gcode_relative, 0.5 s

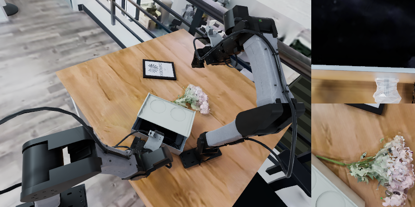R 277 -334 296, 45 2 -89, 1 -100 -2, 94. L 108 -85 19, 61 -44 -66, -64 -76 -8, 94. Camera -123 105 711, 50 -34 -80, -35 -92 18

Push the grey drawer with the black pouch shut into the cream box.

T2 G91 G1 X18.8 Y-17.0 Z-0.7 A0.1 B0.1 C0.0 S94.0
